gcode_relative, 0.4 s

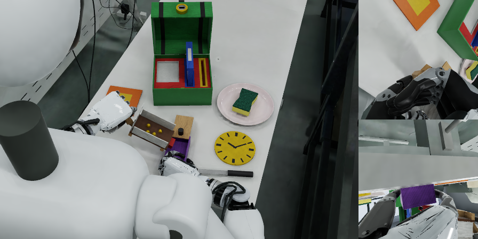R 336 -126 15, 86 30 -42, -27 95 14, 65, tips 10 88 190, 10 178 202, -6 116 148, -24 121 145, -43 126 152. L 380 21 116, 43 -26 -86, 63 -59 50, 19, tips 37 108 187, 39 160 195, 43 120 148, 60 122 142, 74 130 132. Camera -249 -266 938, 62 13 -77, 21 -98 0

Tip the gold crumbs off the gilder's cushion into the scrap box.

T1 G91 G1 X0.0 Y0.0 Z0.0 A0.0 B0.0 C0.0 S18.3
T2 G91 G1 X-1.2 Y-6.3 Z8.1 A6.9 B-0.8 C0.1 S0.0
